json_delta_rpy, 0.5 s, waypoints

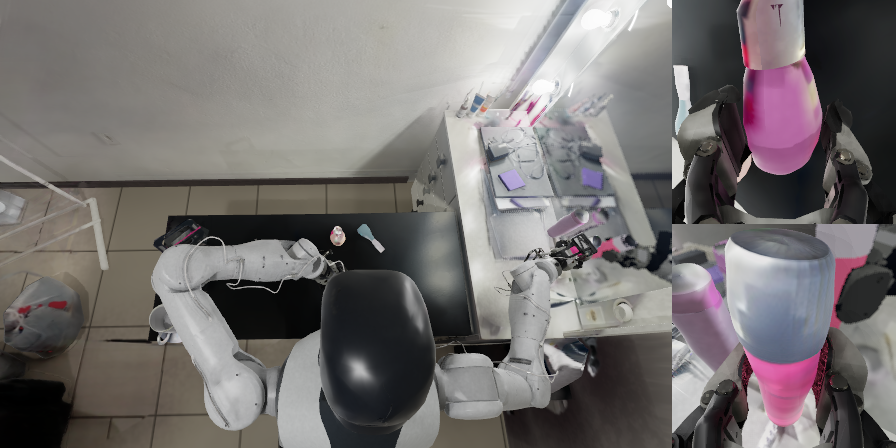R 390 -783 172, 46 -88 -10, -89 -46 -3, 44. L 304 25 114, -8 -47 -88, -65 69 -31, 56. Camera 67 42 1259, 36 -1 -93, -2 -100 0

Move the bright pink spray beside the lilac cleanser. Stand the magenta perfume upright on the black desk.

{"right": {"position": {"x": 9.7, "y": -14.2, "z": -30.0}, "rotation": {"roll": 1.5, "pitch": 2.4, "yaw": -7.6}, "grip": 0.00}, "left": {"position": {"x": 28.9, "y": -60.5, "z": 0.0}, "rotation": {"roll": -19.6, "pitch": 17.2, "yaw": 14.1}, "grip": 0.12}}
